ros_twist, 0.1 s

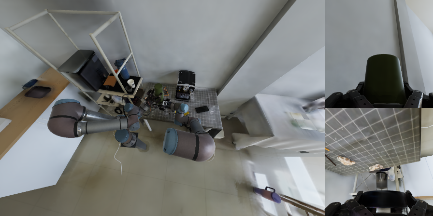R 364 -11 205, 44 75 -49, -87 50 0, 84. L 375 -6 404, 66 -63 40, -69 -72 0, 78. Camera -159 -95 1037, 49 6 -87, 8 -100 -3

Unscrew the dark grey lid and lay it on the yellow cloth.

right_twist: {linear: {x: -0.001, y: 0.000, z: -0.005}, angular: {x: 0.00, y: 0.00, z: 0.00}}
right_gripper: {position: 0.045}
left_twist: {linear: {x: 0.000, y: 0.000, z: 0.000}, angular: {x: 0.00, y: 0.00, z: 0.00}}
left_gripper: {position: 0.038}
